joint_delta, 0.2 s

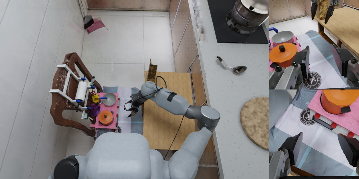R joints 3 55 -55 92 15 -19 -66, 366 34 242, -23 44 -87, 87 50 3, 59. L joints 138 -57 -18 -127 1 -24 -12, 181 121 279, 87 -35 -34, -37 -93 0, 35. Camera 28 -34 1420, 41 2 -91, 5 -100 1

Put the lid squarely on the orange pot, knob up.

done
